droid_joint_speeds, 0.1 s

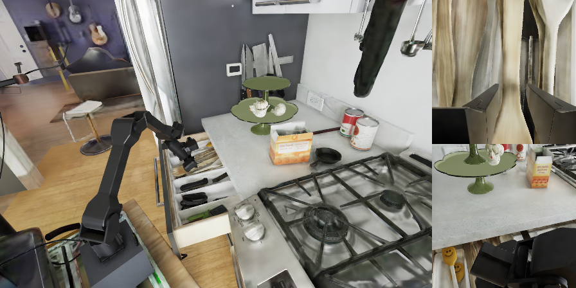R joints 36 143 95 -23 23 51, 453 246 -97, 47 -15 -87, -32 -95 -1, 26. Camera 46 -485 544, 51 67 -54, 76 -65 -9

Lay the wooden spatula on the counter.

[0.00, 0.05, -0.01, 0.07, 0.00, 0.01, 0.70]
